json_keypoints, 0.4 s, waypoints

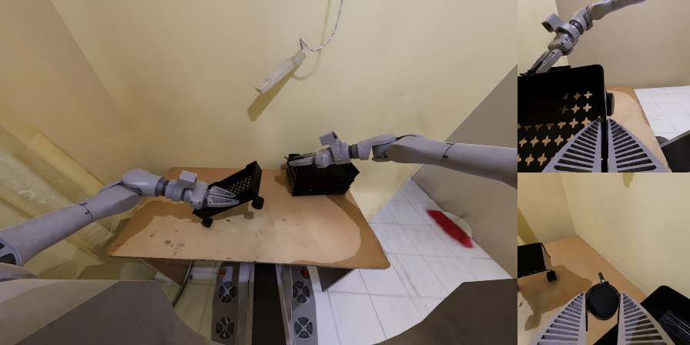R 471 -148 228, 43 75 -50, 83 -54 -10, 45. L 250 116 207, 1 -95 -30, -100 1 -8, 6. Base. Camera -108 24 670, 75 0 -67, 0 -100 0
{"right": {"points": [419.9, -237.4, 288.8, 444.6, -130.0, 231.3, 498.4, -165.1, 225.1]}, "left": {"points": [248.1, 230.6, 243.1, 237.0, 116.5, 205.5, 262.6, 116.2, 207.5]}, "base": [0.0, 0.0, 0.000]}

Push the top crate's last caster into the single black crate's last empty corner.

{"right": {"points": [343.3, -160.0, 198.3, 394.2, -49.6, 188.0, 428.3, -75.0, 177.5]}, "left": {"points": [248.0, 230.6, 243.1, 239.8, 116.5, 205.7, 259.7, 116.3, 207.4]}, "base": [-0.2, 0.0, 0.000]}
